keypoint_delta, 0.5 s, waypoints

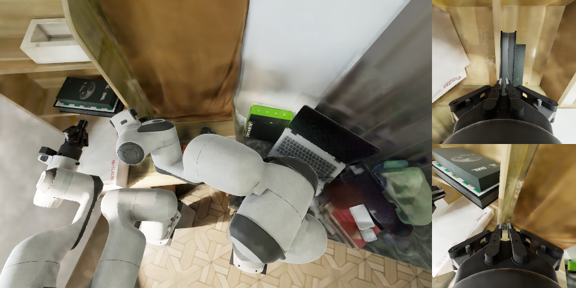R -322 728 405, -29 68 68, 86 -13 49, 12. L -551 731 393, 12 2 99, -1 -100 2, 8. Camera 1055, 1 92 39, 100 -1 0

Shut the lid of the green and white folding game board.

R449477467472436533452444521 L502500497499490499498499500
